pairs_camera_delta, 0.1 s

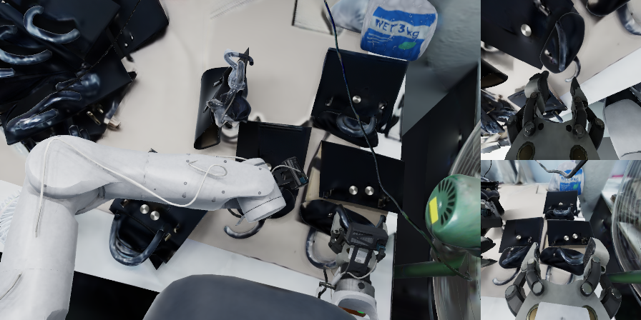R 259 132 814, 23 -79 57, 97 23 -8, 89. L 44 103 909, 7 19 98, 43 88 -20, 39. Camera 1028, 0 -32 -95

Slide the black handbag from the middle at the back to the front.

R: position x=+5 y=+6 z=+2 rotation rx=+0.0 ry=+0.3 rz=+0.8 grip=+1 | L: position x=+6 y=+1 z=+1 rotation rx=+0.0 ry=+0.0 rz=+0.5 grip=-1
